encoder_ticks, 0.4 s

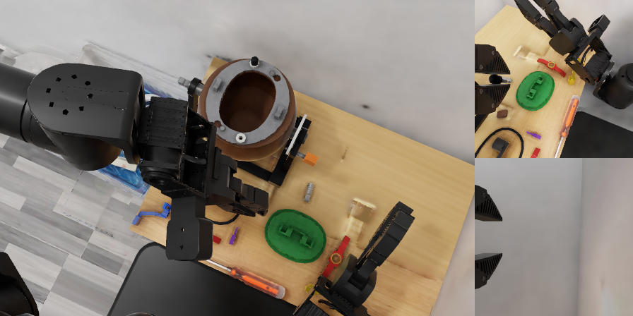R joints 34 -9 20 -123 -83 -37 35, 383 -225 200, 86 -11 50, 47 -17 -86, 44. L joints 64 125 77 -140 21 13 -53, 291 0 218, 8 -52 -85, -37 78 -51, 13. Camera 211 -4 884, 21 9 -97, 42 -91 0
2435,1945,2278,647,1102,1624,2444,44,2774,3472,2919,459,2291,2199,1441,13

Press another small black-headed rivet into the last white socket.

2435,1945,2278,647,1102,1624,2444,44,2675,3504,2915,452,2198,2209,1313,0
